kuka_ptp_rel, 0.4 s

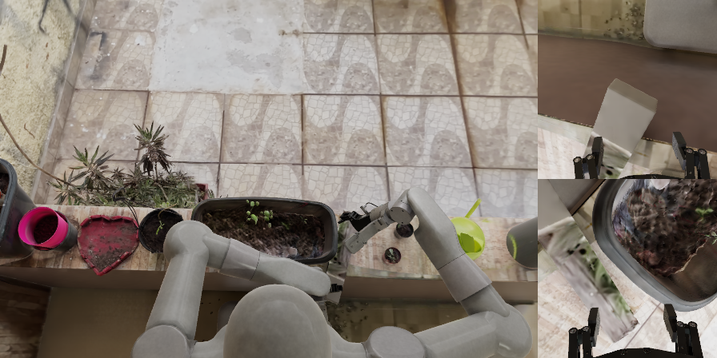R joints 44 64 -56 -98 -3 -21 73, 373 -233 193, -1 40 -92, 69 67 28, 64. L joints -64 -4 111 -94 23 22 -58, 196 -163 87, 5 -26 -97, -11 96 -26, 71. Camera 59 26 1398, 37 0 -93, 1 -100 1

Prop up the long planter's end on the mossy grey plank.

R: PTP_REL {A1 5.31, A2 -0.15, A3 -6.78, A4 -0.66, A5 -6.14, A6 -13.04, A7 -4.70}
R: GRIP(55.7)
L: PTP_REL {A1 0.76, A2 -1.90, A3 1.35, A4 1.32, A5 6.97, A6 -5.22, A7 -1.56}
